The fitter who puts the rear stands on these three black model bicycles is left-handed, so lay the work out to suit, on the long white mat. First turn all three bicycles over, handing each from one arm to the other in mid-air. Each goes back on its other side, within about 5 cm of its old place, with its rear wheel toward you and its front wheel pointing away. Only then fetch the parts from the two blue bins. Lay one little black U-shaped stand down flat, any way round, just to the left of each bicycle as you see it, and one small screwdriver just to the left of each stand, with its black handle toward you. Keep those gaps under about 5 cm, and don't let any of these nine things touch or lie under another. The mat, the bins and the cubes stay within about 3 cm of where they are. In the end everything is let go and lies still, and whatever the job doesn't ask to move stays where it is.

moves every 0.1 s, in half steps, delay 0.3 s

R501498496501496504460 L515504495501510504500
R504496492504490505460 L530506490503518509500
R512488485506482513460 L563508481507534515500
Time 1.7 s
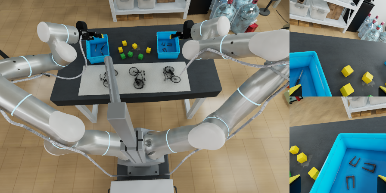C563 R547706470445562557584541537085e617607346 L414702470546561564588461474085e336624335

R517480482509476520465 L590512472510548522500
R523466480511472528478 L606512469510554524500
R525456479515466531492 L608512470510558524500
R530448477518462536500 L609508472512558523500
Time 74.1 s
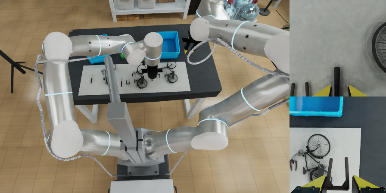C563 R564705432480598500598520503026e612593326 L507746415498600499400498496014e402626371

R369514481501496491490 L400414517501474496500
R367516481501496491490 L377444516498468494500
R362516479501496491490 L359468514496468495500
R361514482502496493490 L350480517497466497500
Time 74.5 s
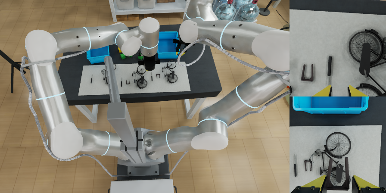C563 R551706431480598499598520502026e604590328 L502726416500600499400500491014e395617365

R361512482502494493490 L351482514497464497500
R361512482502496493490 L355480513496466495500
R360512484502496493490 L355480513496466495500
R359512482502494493490 L353480516496464495500
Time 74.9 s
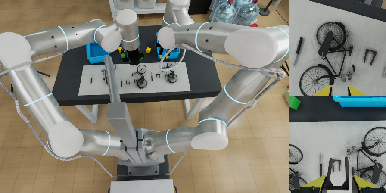C563 R522709427484599499599516502026e582587332 L475718419504600498406503467014e374611352

R357514483502496493490 L353480516496464495500
R357514483502496493490 L353480516497464497500
R357514483502496493490 L353480514497464497500
R355512483501496496490 L355480513498464494500
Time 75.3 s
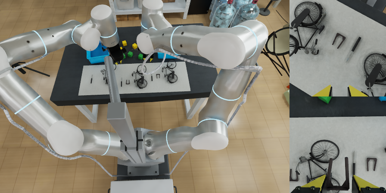C563 R496712423488599499599512502026e563589335 L448714422508600496416505446014e358608339

R355512483501496496490e408536514 L355480513498464494500
R355512483503496495490 L352480512496464495500
R357514483 L353480514497464497500
R357516483501498496490 L352478518497462497500
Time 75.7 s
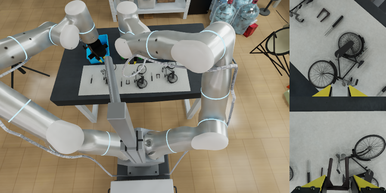C563 R469714420493600499600507502026e544594337 L421710424512599497431506428014e348607326

R358516485 L354478518496462495500
R354514486503498497490 L352478518498464494500
R356520485503498495490 L352478518499464496500
R353524484 L351480516499464496500
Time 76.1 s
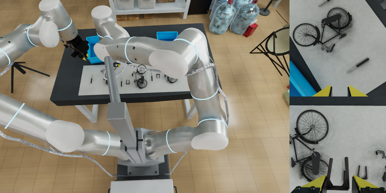C563 R443717416496600499600504503026e526603339 L395707426515599497450505414014e342607315

R374556490502498499490 L364480516499466496500
R396584493501498497490 L370482514497468497500
R446608495 L405486511497476499500
R478614499 L434490510500484500500
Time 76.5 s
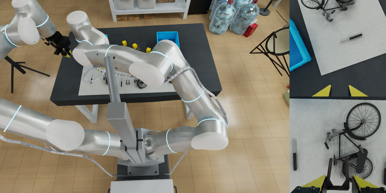C563 R417721412499600500600501503026e509617341 L368703429519598499471505404014e339607309

R500596500 L470494506502492499500
R508580499 L488498502
R507556502
R508540504
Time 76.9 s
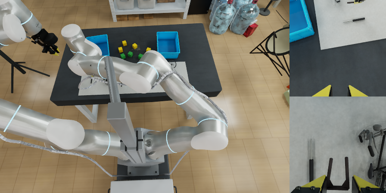C563 R406739411500600501600500504026e498632343 L352701431520598501485504401014e338608307

R506520504
R504508505
R501502504
R501500504
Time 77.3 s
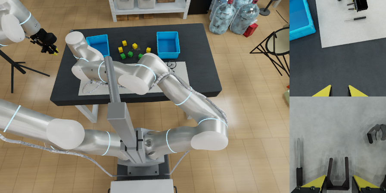C563 R406749411501600500600499504026e496636344 L351701431520598501486504401014e338608307

R503500503
R504500505
R503500503
hold
hold
R501498502501500502514
R501498502501500502509
R502500499500500500507
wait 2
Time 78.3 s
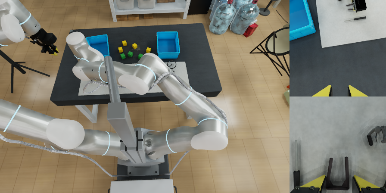C563 R407749412500600500600500503031e496636344 L351701431520598501487504401014e338608307

hold
R497478499
R497458499
R496410501
R494374502
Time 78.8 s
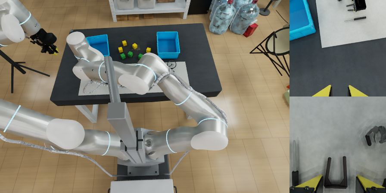C563 R407749412501600500600499503035e497635344 L351701431520598501487504401014e338608307

R527368510
R560380516503500508500
R609424516
R635458518499502504500
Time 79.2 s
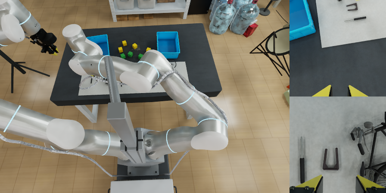C563 R409734411501600499600499504035e501628343 L351701431520598501487504401014e338608307

R649480515497502503500
R654486513497502503500
R651484515
R650484513499502503500
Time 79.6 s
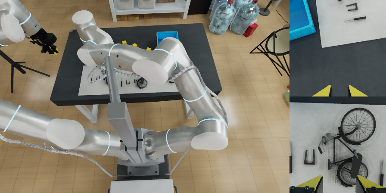C563 R427720415496600501600504505035e516611340 L351701431520598501487504401014e338608307

R646484514499502504500
R649484515
R647484516499504504500
R645484517499504504500e614466495
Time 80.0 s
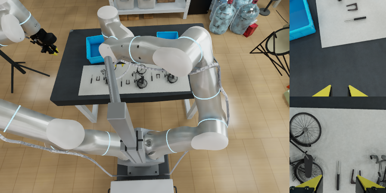C563 R455717418493600500600507505035e534599339 L351701431520598501487504401014e338608307

R646484514497502505500e616472495
R644486515498502507500
R646486518498504507500
R647486516497504505500
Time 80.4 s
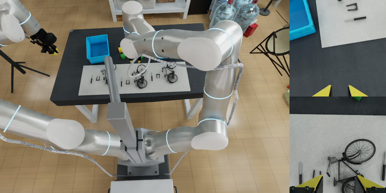C563 R482714422491600500599509505035e553591337 L351701431520598501487504401014e338608307

R645486517497504505500
R642486515500504506500
R645486517500504506500
R644488515498504507500
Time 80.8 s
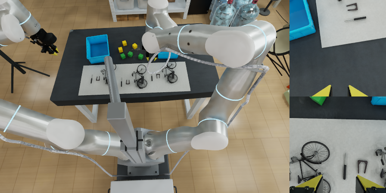C563 R508711425487599500599513506035e574588335 L351701431520598501487504401014e338608307

R640486516498504507500
R641486518498506507500
R630488517498506507500
R620490517499504509500
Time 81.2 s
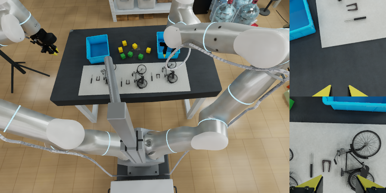C563 R535708429484599500599516506035e594589331 L351701431520598501487504401014e338608307

R589492512500504506500e572524482
R563492511501504504500
R529496505
R509498503
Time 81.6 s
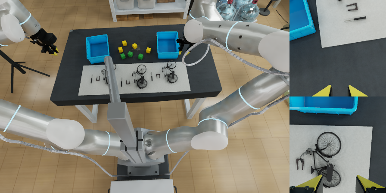C563 R559706432481598499598519505035e610593327 L351701431520598501487504401014e338608307

hold
hold
hold
hold
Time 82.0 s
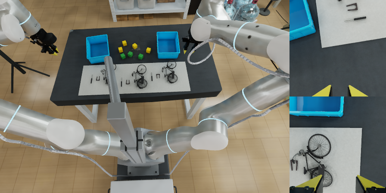C563 R564705432479598499598521504035e615595326 L351701431520598501487504401014e338608307

hold
hold
hold
hold
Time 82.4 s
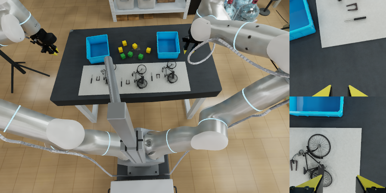C563 R565705433480598499598520504035e615595326 L351701431520598501487504401014e338608307

hold
hold
hold
hold
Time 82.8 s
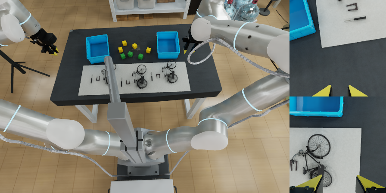C563 R565705433480598499598520504035e615595326 L351701431520598501487504401014e338608307

hold
hold
hold
hold
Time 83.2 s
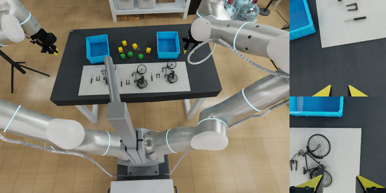C563 R565705433480598499598520504035e615595326 L351701431520598501487504401014e338608307

done
